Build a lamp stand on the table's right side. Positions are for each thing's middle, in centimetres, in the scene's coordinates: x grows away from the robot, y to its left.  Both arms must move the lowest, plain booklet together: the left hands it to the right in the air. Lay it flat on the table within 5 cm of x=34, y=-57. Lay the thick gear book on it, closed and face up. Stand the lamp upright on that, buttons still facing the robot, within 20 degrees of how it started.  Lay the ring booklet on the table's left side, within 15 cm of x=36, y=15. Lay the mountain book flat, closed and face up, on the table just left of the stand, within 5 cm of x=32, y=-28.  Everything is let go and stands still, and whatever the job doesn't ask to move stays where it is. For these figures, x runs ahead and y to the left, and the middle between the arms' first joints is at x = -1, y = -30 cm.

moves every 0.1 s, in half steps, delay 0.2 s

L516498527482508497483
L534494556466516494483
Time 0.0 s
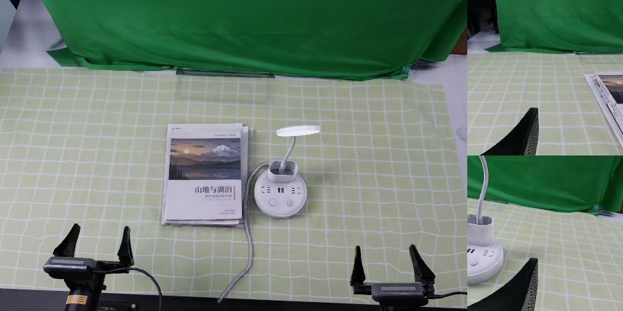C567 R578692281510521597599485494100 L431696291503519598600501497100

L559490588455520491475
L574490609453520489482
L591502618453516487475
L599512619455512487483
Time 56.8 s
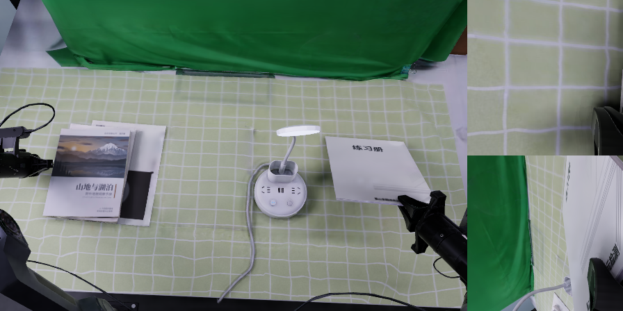C567 R589697304469561573498576435005 L377730340517592534598483497000

R474496502501494518496
R476496502501494516496
R484496501501496512496
R490498501501498508496
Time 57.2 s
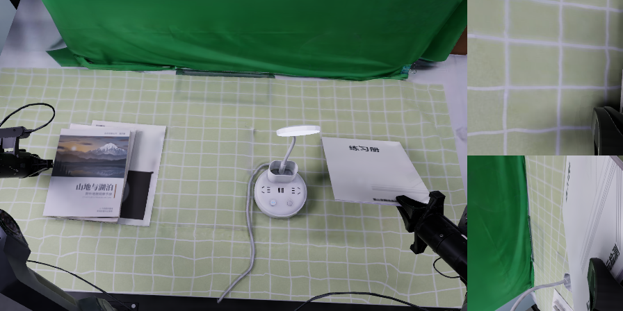C567 R587697304465560572497576436005 L377730340517592534598483497000

R496500500
hold
hold
hold
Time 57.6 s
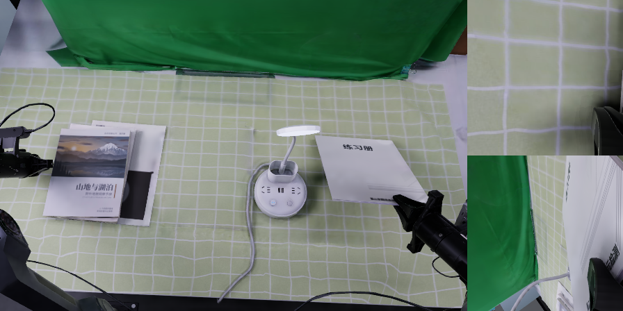C567 R586697304462558572495577436005 L377730340517592534598483497000

R506524500 L506496502
R510548501 L512492505
R507568485494500498514 L522494502500502500500
R506576469488500497512 L532496498498504498500
R505588460478502500520 L557498488496506494500
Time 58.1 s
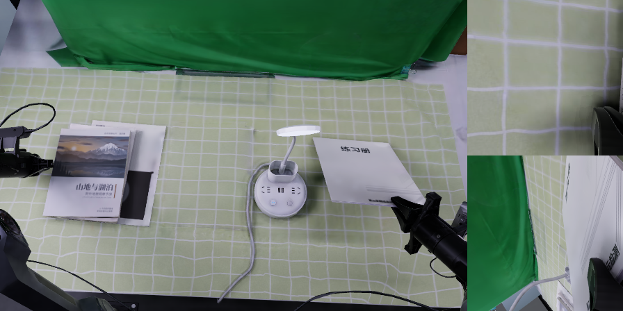C567 R586700304460557572494577436006 L378730340518592534598482497000

R501594456476500498512 L577498482493506490500
R501594462474500496518 L591496483495504492500
R500592466474498496513 L605498482495504492500
R500586474474496496518 L619500481495504492500
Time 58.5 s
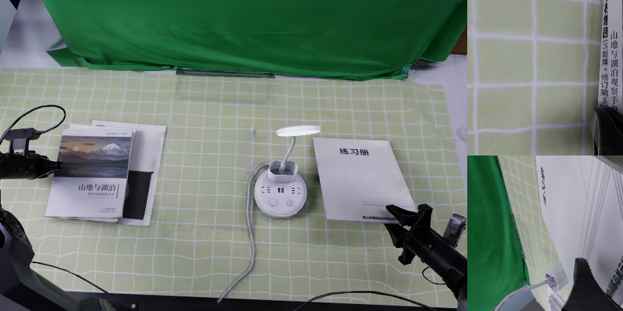C567 R586712298460562568491571430031 L384730338518593532598482496000

R498582478476496496513 L623506479493504492500
R499574484476496496518 L613504480496502494500
R497568488476496496513 L607504480496502496500
R497560492476496498511 L605504478
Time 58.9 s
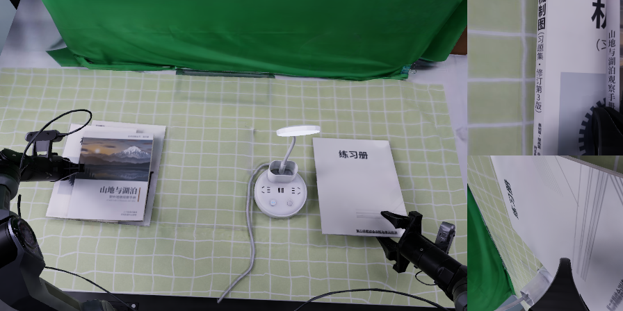C567 R586724295460570560490562422055 L399729336519593532598482495000

R498552494476496498506 L605504478
R499534490484496497500 L605504476
R501522482490496497500 L603504476496500496500
R498512470494494496500 L599504477
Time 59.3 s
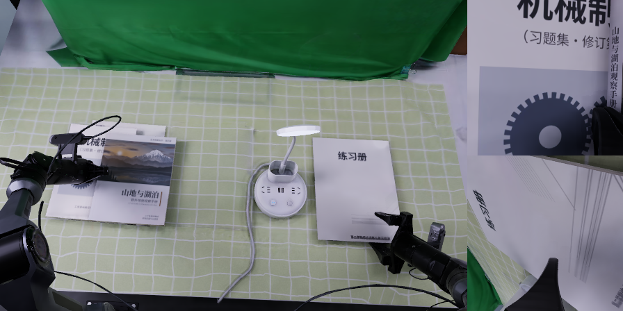C567 R586732294459575552490552415069 L414729334519593532598482494000

R495512458496494496500 L597502479498500500500
R492510446496494496500 L593502481
R490506441496492496500 L591502481498500502500
R488492443496492494500 L575502483
